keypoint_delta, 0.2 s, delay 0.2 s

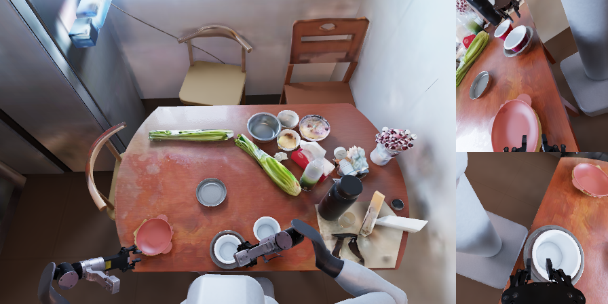R 21 1135 179, -65 75 -12, -37 -17 91, 26. L -380 1164 189, 69 65 32, -12 54 -83, 26. Camera 1241, -2 87 49, 100 2 0

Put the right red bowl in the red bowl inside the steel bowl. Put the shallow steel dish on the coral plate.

R501498501501500497498499505 L501499499500502496501497503
